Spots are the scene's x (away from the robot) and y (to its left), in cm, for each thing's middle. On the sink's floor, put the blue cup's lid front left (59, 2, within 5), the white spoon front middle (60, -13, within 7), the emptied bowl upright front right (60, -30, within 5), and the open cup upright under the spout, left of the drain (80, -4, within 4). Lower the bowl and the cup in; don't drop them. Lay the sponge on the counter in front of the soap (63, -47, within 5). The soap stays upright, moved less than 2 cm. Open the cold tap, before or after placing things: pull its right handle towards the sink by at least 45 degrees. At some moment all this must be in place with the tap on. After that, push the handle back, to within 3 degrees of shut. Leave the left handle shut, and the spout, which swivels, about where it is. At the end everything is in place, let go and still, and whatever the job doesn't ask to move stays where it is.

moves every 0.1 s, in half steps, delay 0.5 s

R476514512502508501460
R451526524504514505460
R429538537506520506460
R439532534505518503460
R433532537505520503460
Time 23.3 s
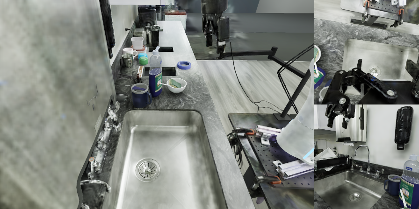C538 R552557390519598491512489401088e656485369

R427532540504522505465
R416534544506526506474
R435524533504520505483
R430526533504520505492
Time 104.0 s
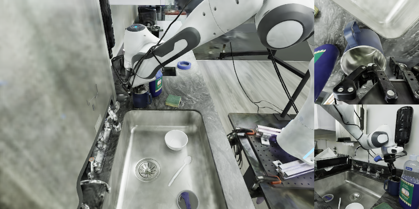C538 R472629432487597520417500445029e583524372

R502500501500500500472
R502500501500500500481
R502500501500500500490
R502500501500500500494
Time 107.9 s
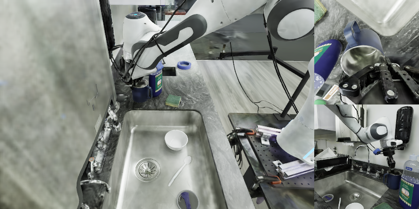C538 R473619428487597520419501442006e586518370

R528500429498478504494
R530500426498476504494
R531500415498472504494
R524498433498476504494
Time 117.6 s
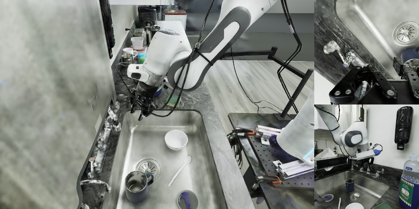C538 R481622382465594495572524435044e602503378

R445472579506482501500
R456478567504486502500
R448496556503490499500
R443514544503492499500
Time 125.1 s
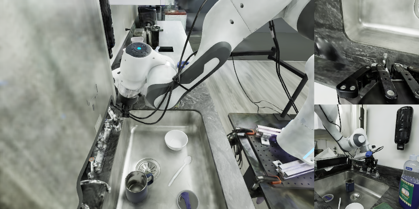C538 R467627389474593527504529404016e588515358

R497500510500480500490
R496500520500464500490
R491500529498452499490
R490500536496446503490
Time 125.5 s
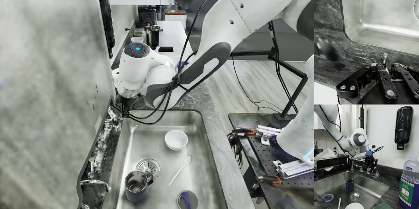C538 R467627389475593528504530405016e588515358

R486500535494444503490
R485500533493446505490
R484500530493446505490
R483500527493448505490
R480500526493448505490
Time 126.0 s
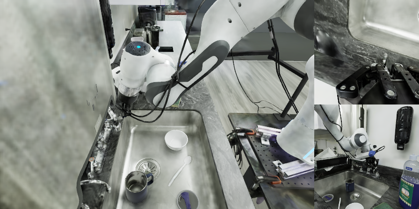C538 R466627392473593526519531407017e588515361

R479500527493448505490
R474500527493448505490
R474500524493450505490
R479500518493464505490
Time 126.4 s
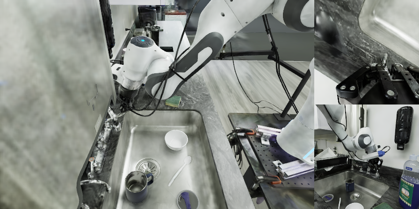C538 R464627397468593517544531416017e588516370

R481500515494468503490
R483500511494472503490
R483500511492472503490
R485500510492476503490
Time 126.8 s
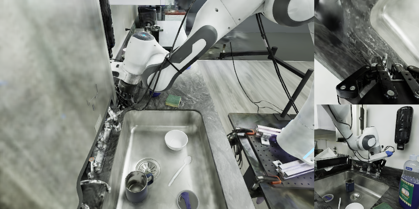C538 R461627401465593508565530430017e588517379

R484500509492476503490
R484500509492474503490
R485500508492478503490
R488500505492484503490
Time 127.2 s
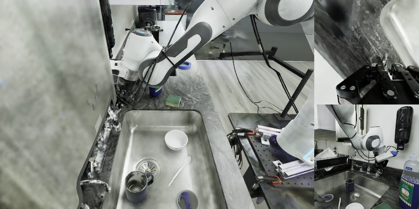C538 R458627403464593502576530442017e588520385

R491500504493492505490
R491500504494496506490
R491500504494498506490
R491500504494498506490
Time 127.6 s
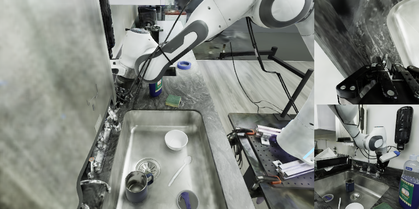C538 R456627404465594497583529452016e587523389

R491500504494498506490
R491500504494500506490
R491500504495502504490
R491500504497504505490
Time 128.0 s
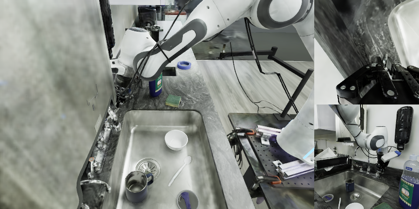C538 R456627404466594495585528456016e587524390

R491500504
R491500504
R491500504
R491500504
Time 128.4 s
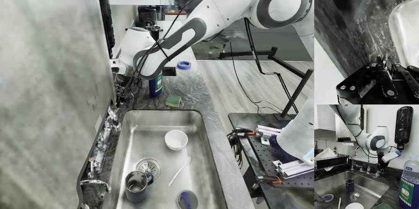C538 R456627404466594492586528457016e587524391

R491500504500504504533
R491500504500504504533
R493498505500504504533
R498498504500504500526
R514478503499502497517
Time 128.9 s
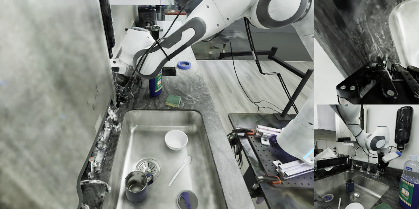C538 R456627404465593491586528457016e587524392

R523454503499502497509
R543432500500504496500
R564416498499506493500
R594418489497516485500
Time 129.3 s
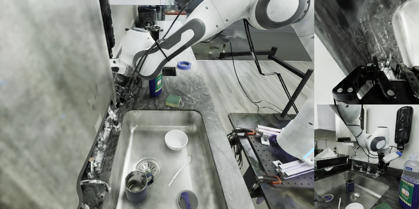C538 R454627405463593492585530456036e587525392

R620428478494526477500
R619448477495526475500
R626456476494530472500
R626462480494532472500
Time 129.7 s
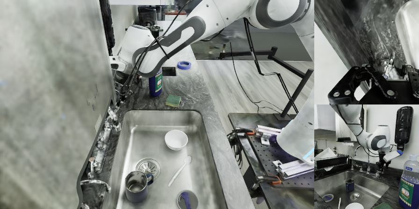C538 R453623406461592492584532455049e588524392

R622466483494532472500
R603472489498524478500
R594474489500522479500
R590478489499520481500
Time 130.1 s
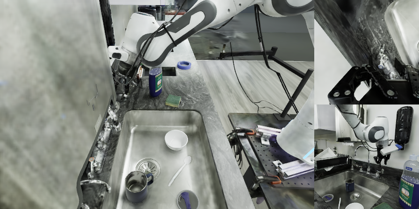C538 R460614404464593491581527448049e594515390

R585480488499520481500
R580480490500520482500
R574480492499518484500
R570480492501516485500
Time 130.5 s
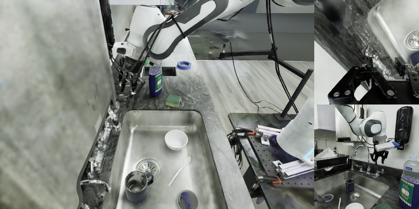C538 R470610402470595491577519439049e599508387

R568480491501516485500
R567482493501516485500
R567482493501514485500
R562484494500512487500
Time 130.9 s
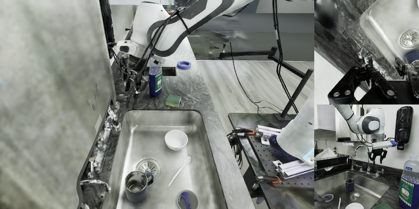C538 R475608400474596491574514434049e602505385

R556486496501510489500
R551488498501510489500
R548490498503510490500
R547490500503508490500
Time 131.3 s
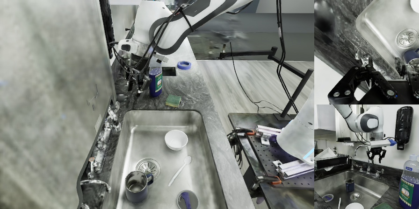C538 R478607399476597491571512431049e604503384

R547490500503508490500
R541488499502506492500
R528488499503504495500
R516490499
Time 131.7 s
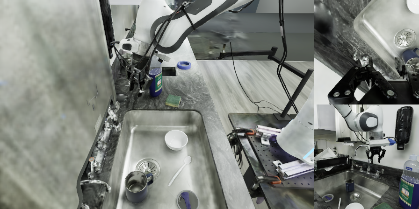C538 R479606399477597491571511430049e605502383

R505496498
hold
R495506502
R494506503
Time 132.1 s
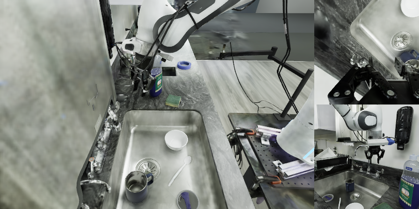C538 R484606399480598492569508428049e607501382

R492504503
R492504503
R492504503
R492504503
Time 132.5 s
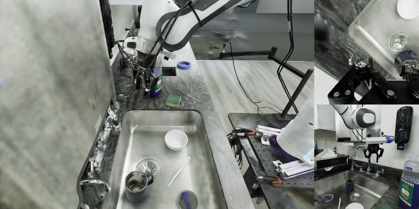C538 R486604399481598493568508427049e609499381

R492504503
R492502503
R490500502
R492498503
R493498501
R496500500
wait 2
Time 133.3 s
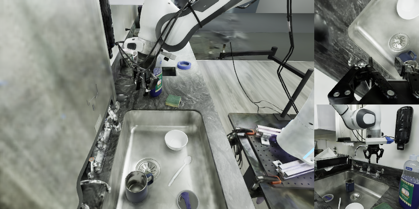C538 R486605399481598493568508427049e608499381

hold
hold
hold
hold
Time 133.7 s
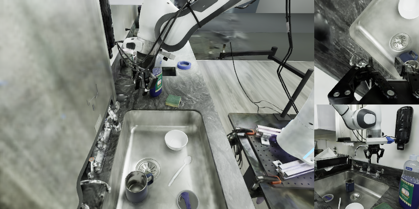C538 R485605399481598493568508428049e608500381

hold
hold
hold
hold
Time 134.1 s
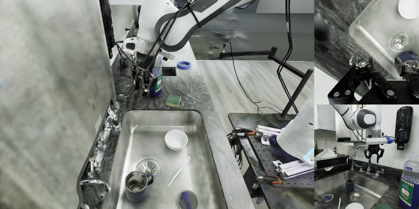C538 R485605399481598493569508428049e608500381

hold
hold
hold
hold
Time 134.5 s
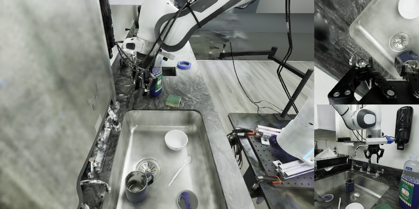C538 R485605399481598493569508428049e608500381

hold
hold
hold
hold
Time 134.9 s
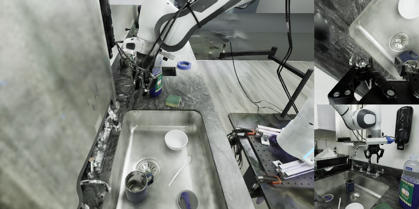C538 R485605399481598493569508428049e608500381

done
